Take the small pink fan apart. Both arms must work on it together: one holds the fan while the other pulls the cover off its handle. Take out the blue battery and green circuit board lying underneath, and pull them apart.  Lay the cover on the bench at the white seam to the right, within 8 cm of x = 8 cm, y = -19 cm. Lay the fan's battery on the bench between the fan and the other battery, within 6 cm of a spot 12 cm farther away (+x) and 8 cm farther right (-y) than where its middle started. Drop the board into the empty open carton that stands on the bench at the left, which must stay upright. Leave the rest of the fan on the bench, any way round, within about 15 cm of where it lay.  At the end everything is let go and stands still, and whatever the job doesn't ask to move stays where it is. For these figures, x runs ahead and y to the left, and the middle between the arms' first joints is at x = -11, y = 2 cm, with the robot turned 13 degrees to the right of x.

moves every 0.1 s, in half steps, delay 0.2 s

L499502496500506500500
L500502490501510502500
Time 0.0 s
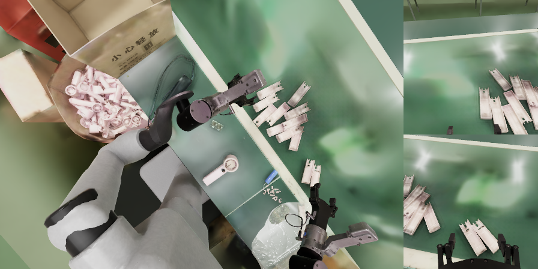C594 R607658194556558559573499431071e524650099 L539660283570560539549498413071e426650226

L496506483501520504500
L497508471501532504500
L493510472502536506500e442448578
L492514471501536507500e446440579
L490514472503538507500
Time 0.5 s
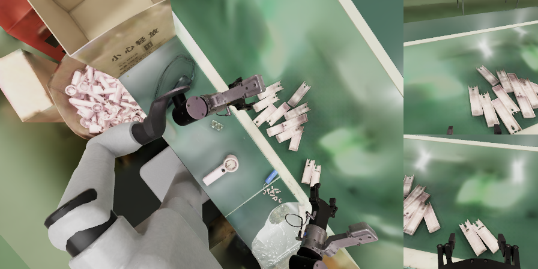C594 R607658194556558559573499431071e524650099 L539661277576560522529499404071e419644235

L492514471503538507500
L492512471503538507500
L495510471502538506500
L494510474502536506500
L494510474503536507500
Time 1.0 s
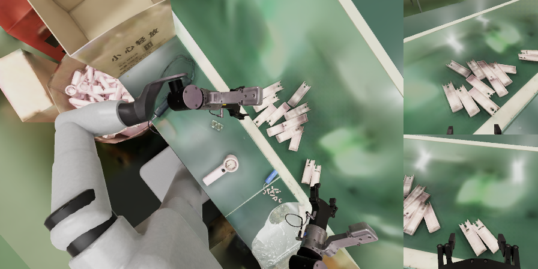C594 R607658194556558559573499431071e524650099 L538663268577564496494501400071e411630252

L496510473503538507500
L496508473504538505500
L494508474504536505500
L496508473502536506500
L497508471501536504500
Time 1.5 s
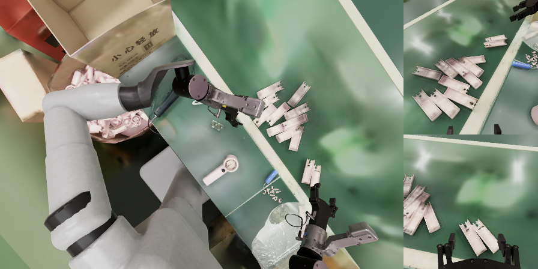C594 R607658194556558559573499431071e524650099 L536666259568568472460501408071e414621262

L499506473501536504500
L497506471503538503500
L500504472503538500500
L499506470503536500500
L501506469504536499500
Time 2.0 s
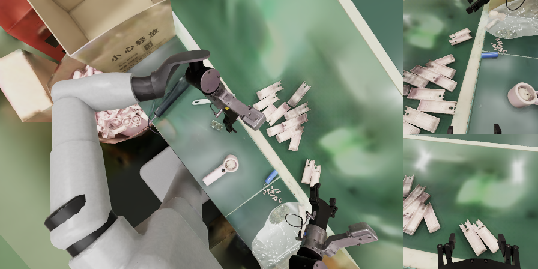C594 R607658194556558559573499431071e524650099 L534668251551571452431500427071e422619267

L501506466503538497500
L499506467503538497500e540486522
L499508467503538497500e542480523
L495508471504538499500
L499508470504538499500
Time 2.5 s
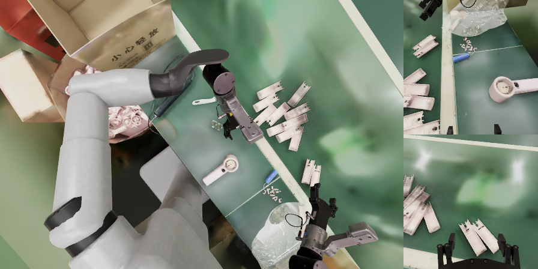C594 R607658194556558559573499431071e524650099 L533670243533572439411503455071e432619271

L499506467503538497500
L501506466503538497500e549474520
L498508468505538496500e551458526
L497506471506538498500
L496506470504538499500
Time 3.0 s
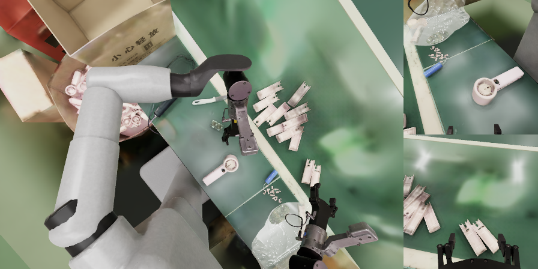C594 R607658194556558559573499431071e524650099 L532672234513573433401506488071e444615274

L499506470504536499500
L498508476504532499500
L499504483503524497500
L499504486504520499500
L499504486503518500500e532474502
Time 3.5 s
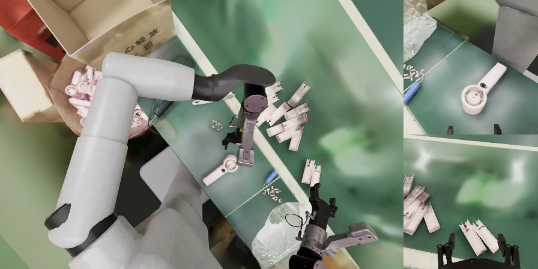C594 R607658194556558559573499431071e524650099 L531673227494575434402508517071e457607277

L497502484502518499500
L498504488502516499500
L498504488502516499500
L498502488503514500500e531472501
L499500493501508502500e521476501
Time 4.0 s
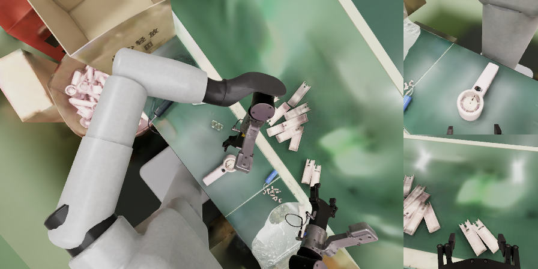C594 R607658194556558559573499431071e524650099 L530674224485576437406508532071e463603277

hold
hold
hold
hold
L499508493
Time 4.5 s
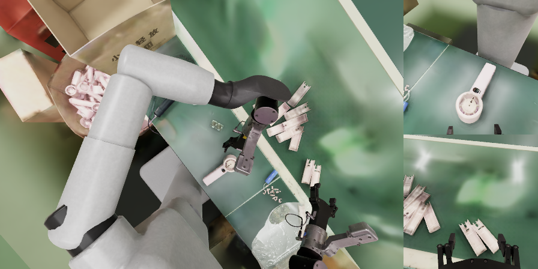C594 R607658194556558559573499431071e524650099 L530674223483577438407507535071e467600277

L499516486
L496530470
L496538463e522488495
L493528469e524478498
L492522483
L494520479
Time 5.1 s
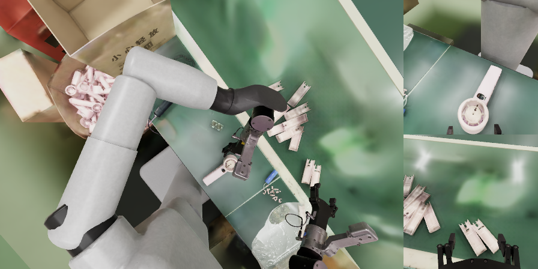C594 R607658194556558559573499431071e524650099 L530681217483576438407508535071e470600276

L492520478500502500500
L493516482e516486497
L496510488e517478499
L496506495
L497508493
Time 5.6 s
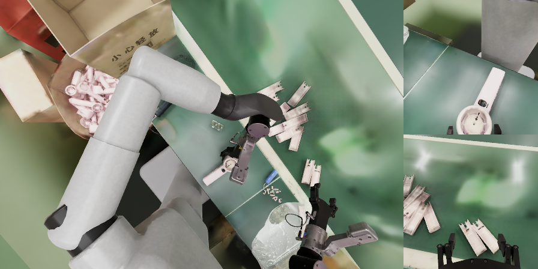C594 R607658194556558559573499431071e524650099 L529684213483577438407508536071e472599276

L496510488
L494512487
L494510489e512490498
L495508491e512486498
L497502497502502499460
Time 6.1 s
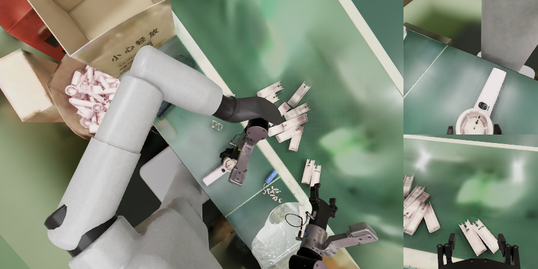C594 R607658194556558559573499431071e524650099 L528687211483576438407508535071e474597275

L499500498500502500460
L499500498500500500460
L499500498500500500460
L499500498500500500460
hold
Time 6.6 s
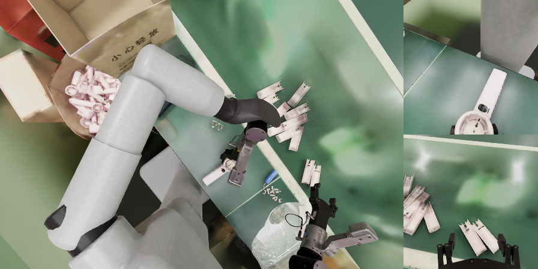C594 R607658194556558559573499431071e523649098 L528687210483577438407508536061e475596275

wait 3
R491512505503500497500 L501496502
R482526509505498496500 L501492502
R464548513506496495500 L502490506498494501490
R457558517508496494500 L505488509496488501490
R454562516507494497500 L506490511497488500490
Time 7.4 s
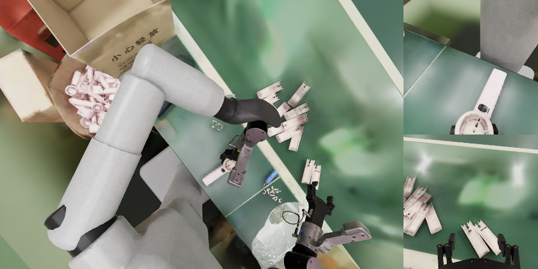C594 R604661197558553562573499432071e520649096 L528686211483577438407507535061e474595276

R448550518506494498494 L510492515497482500490e485488510
R438540522503492497494 L512494518494476502490e479490509
R441530522502492499495 L508500522497478503490
R439520523500492500494 L508502522497478503490
R436510526500492500495 L506500521495476504490
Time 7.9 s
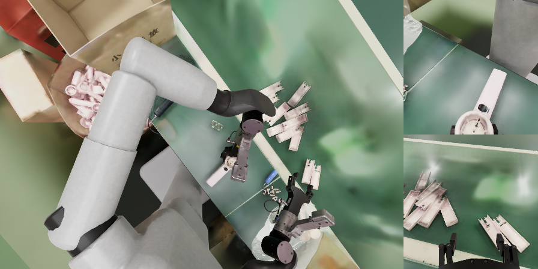C594 R591672202556547568577499436065e512647090 L530685215493574434402507519061e469594278

R436504526501492502500 L506502521495478504490
R433504523501490502500 L508500519494478502490
R429504521498486501500 L509500521494474502490
R431506519498486501500 L508500522494476502490
R430506512497484503495 L507500518494478502490
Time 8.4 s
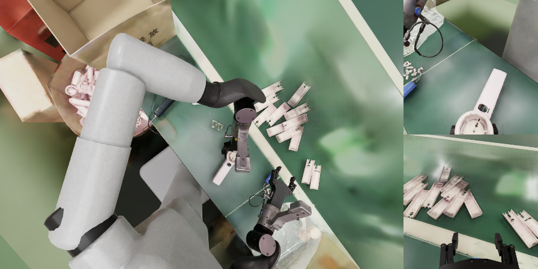C594 R575673208550548572582500443061e508645088 L532685221505572430400505498061e463595280

R425506506494480502495 L509500518494478502490
R424506504494478502500 L509500521494476502490
R450504502497486503500 L506500513498484501490
R450506502496486501500 L504500512498488501490
R434506501494480502500 L507498512496484501490
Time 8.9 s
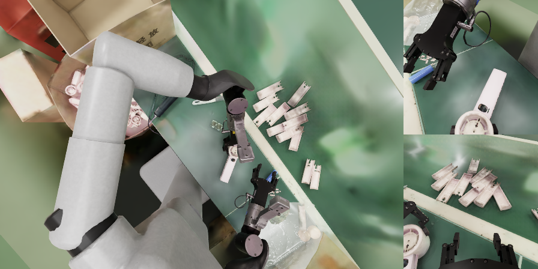C594 R559674210538551577590500456057e509643084 L533686225516569430402502479061e457595281

R422508501494476502500 L509500518494480502490
R450504499496486501500 L504502512496486501490
R454504501496488501500 L506504508498492501490e486512498
R452504500496486501500 L505504506498494501490
R452506500497484503500e520494489 L504504505499494498490
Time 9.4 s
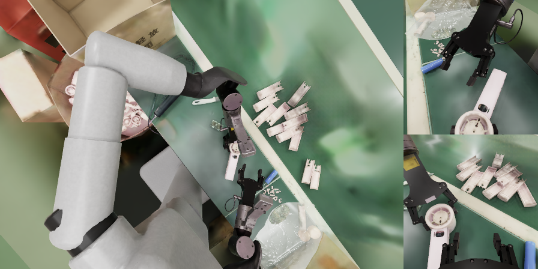C594 R545675210526554580595499469057e511641080 L534686228523568430405500469061e453596281

R463504499497488503500 L504504505499494498490
R470502501497490500500 L503502503
R476500502498494501500 L504500502498496501490
R482500499498494501500 L504500502
R484500500 L504502502
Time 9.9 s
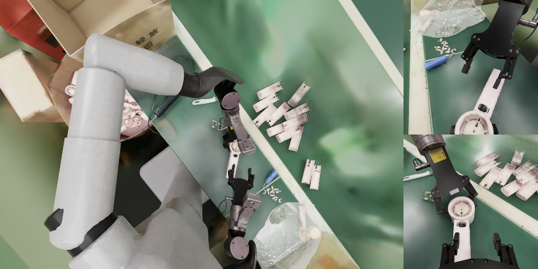C594 R536676210518556581598500479057e513640079 L534687229525567431406499465061e452598281

R484502500497494500500
R483502501 L503502500
R486500501500496500500 L504502499
R488500502
R494500499 L503500497
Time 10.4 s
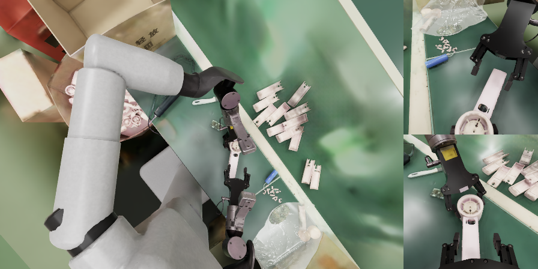C594 R532677211514557581598500482057e514640079 L534688229526567431407499464061e452598281

hold
hold
hold
hold
hold
hold
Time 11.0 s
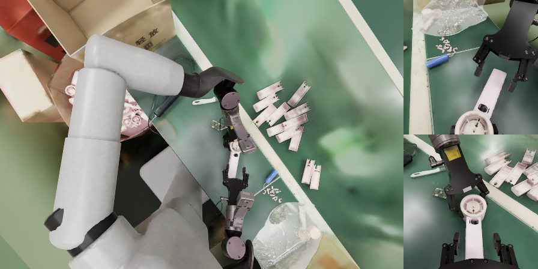C594 R532677211514557581599500483057e514640078 L535688229526567431407499464061e452598281

R500506503500498500487
R499512506500498500487
R500522510500498500492
R498530514
R499530511
R498528507
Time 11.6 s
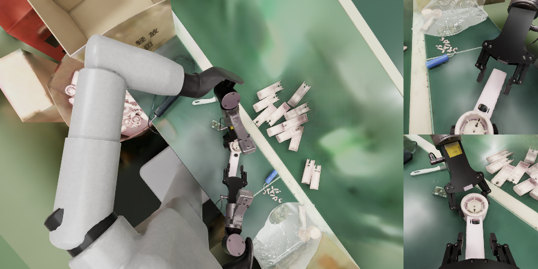C594 R532681212513557581599500484045e514640079 L535688229526567431407499464061e452598281

R498518504
R500512503
R500504503500500500460
R500500503500500500460
R500498503500500500468
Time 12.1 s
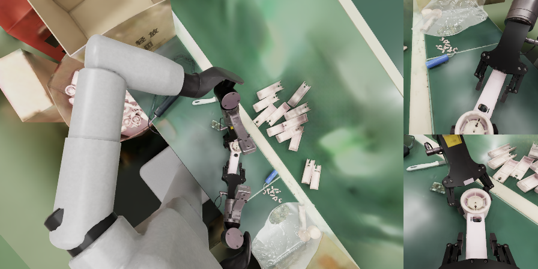C594 R531685213513557581599500484032e514641080 L535688229526567431407499464061e452598281

R500500503500500500470
R500498503500500500470
R500498503500500500470
R498496501
R498494501
R498486501
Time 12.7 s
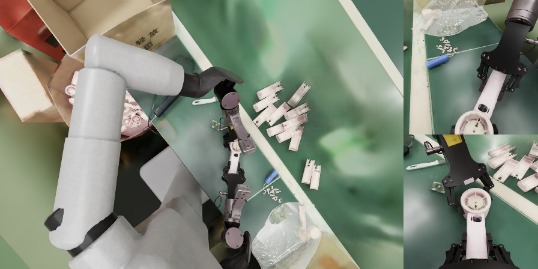C594 R531685213513558581599500484031e514641081 L535688229526567431407499464061e452598281

R498478501
R500466500
R500460497
R499466496
R499478496
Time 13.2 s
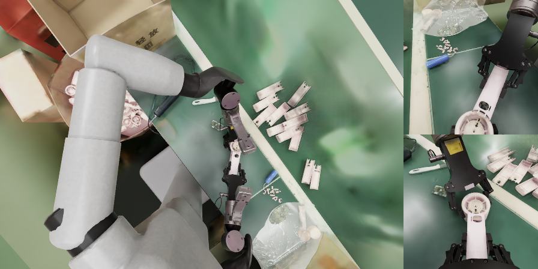C594 R531679213513557581599500484031e514641080 L535688229526567431407499464061e452598281

R501492494
R502498496
hold
hold
hold
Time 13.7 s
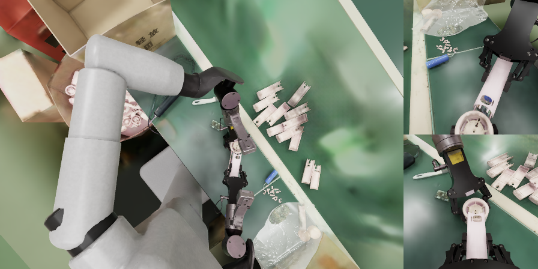C594 R531676212513557581599500484031e513640079 L535688229526567431407499464061e452598281

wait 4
R509504492500506500490
R517506486500510500490
R532510469501518502490
R546514458501526502490
R529514469500518500490
R525514467500518500490
R536518453500524500490
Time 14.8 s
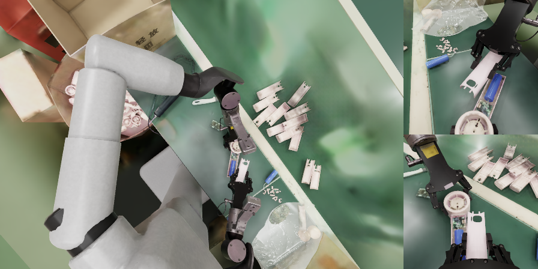C594 R539678205525557578595500470031e508637075 L535688229526567431407499464061e452598281

R532520454498522501490
R525524452500522500490
R526524443503524500490
R521530440500524503490
R518528449498520501490
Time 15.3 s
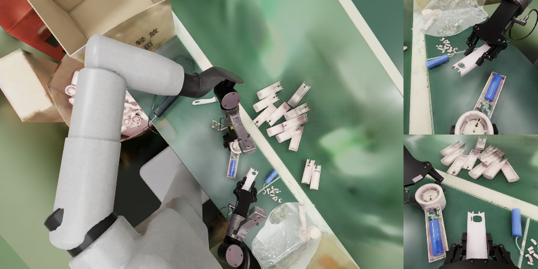C594 R547682193541556572587500451031e502631071 L535688229526567431407499464061e452598281

R513522462498514501490
R511518468500512500490
R508514475500510500490
R505514481500508500490
R504506489
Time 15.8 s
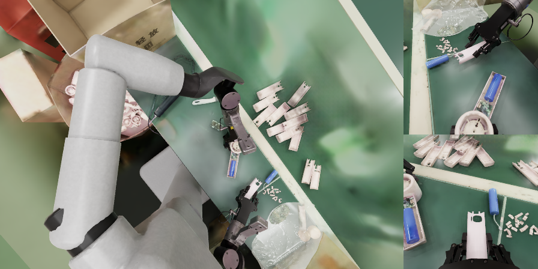C594 R551688183550557566580499440031e496626068 L535688229526567431407499464061e452598281

R502508493
R502510493501502502490
R502512493501504502490
R502512493
R502508496
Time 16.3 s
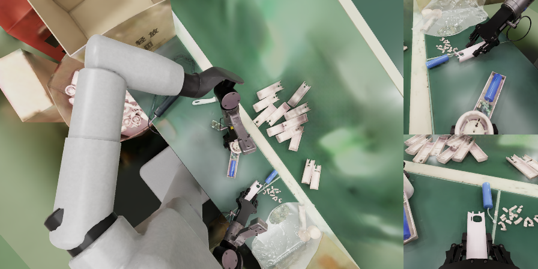C594 R552690181552557564578500437031e495625067 L535688229526567431407499464061e452598281

R502508499
R498508501
R500504503500500500514
R500500503500500500513
R498498504500500500511
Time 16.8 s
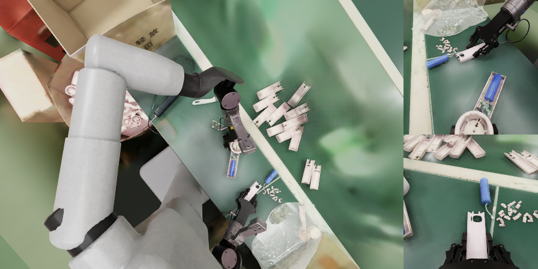C594 R552692180552557564577500437032e495626067 L535688229526567431407499464061e452598281

R498498504
hold
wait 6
R501490502
R503480503
R495466522500492500500
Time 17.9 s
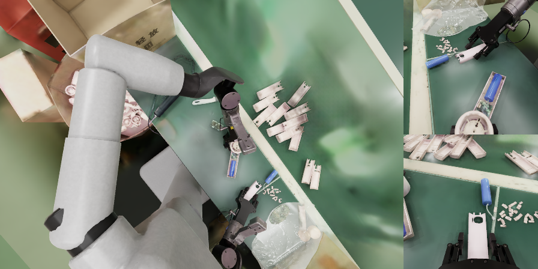C594 R552691181552557564577500437043e495626068 L535688229526567431407499464061e452598281

R486460537500484500500
R477460554502478499500
R470470562502474499500
R474476560503474500500
R468482556500472500487
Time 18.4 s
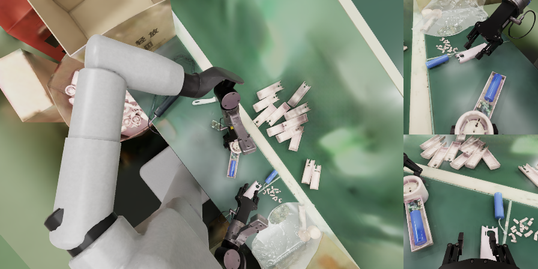C594 R548683190543557570586500448043e499629069 L535688229526567431407499464061e452598281

R460486555500472500487
R463486550502474499492
R469494538500478500493
R471498528499482498494
R473500521499484498500
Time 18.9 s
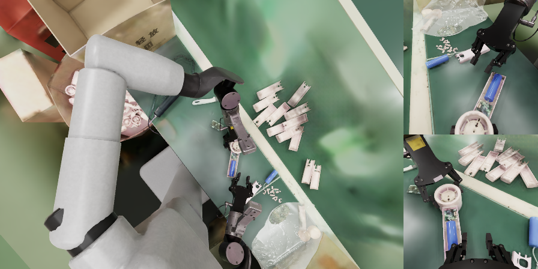C594 R539680203525557578595500469030e507635073 L535688229526567431407499464061e452598281

R475500517500486500500
R483502514500490500500
R488502510500492500500
R489502509500494500500
R488502507500494500500
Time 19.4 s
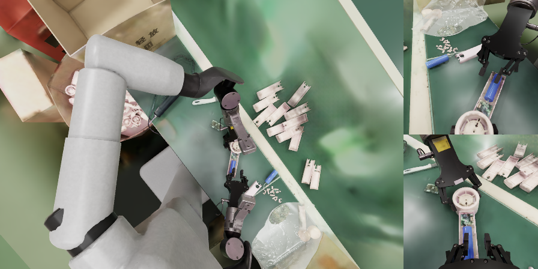C594 R534680207518557580598500479026e512638076 L535688229526567431407499464061e452598281

R486502508498492501500
R486502508498492501500
R492500506
R496502501
hold
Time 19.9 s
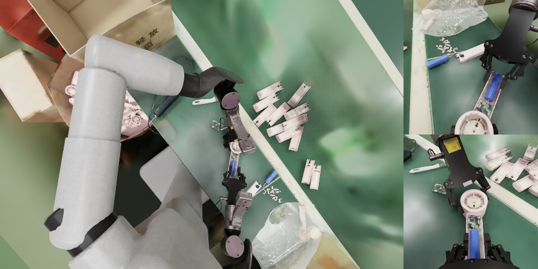C594 R531680210513557581599500484026e513639077 L535688229526567431407499464061e452598281

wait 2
R497506500
R500512500
R500518500500498500500
R500522500
R502520499
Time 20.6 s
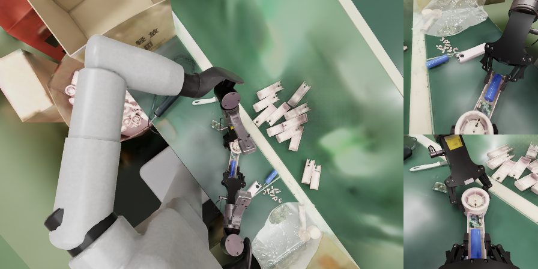C594 R531682210513558581599500484026e514639077 L535688229526567431407499464061e452598281

R500518500
R500512500
R500508500
R500504500500498500474
R499504498500498500474
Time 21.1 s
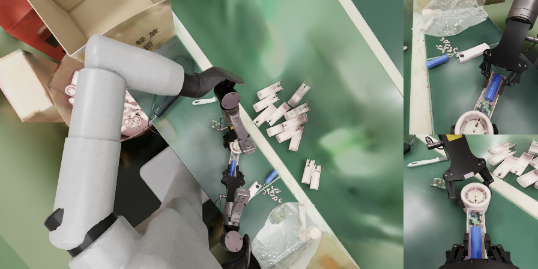C594 R531686210513557581599500484026e514639078 L535688229526567431407499464061e452598281

R500504497500500500483
R500504497500500500483
R500504497500500500483
R500500497
R499496498
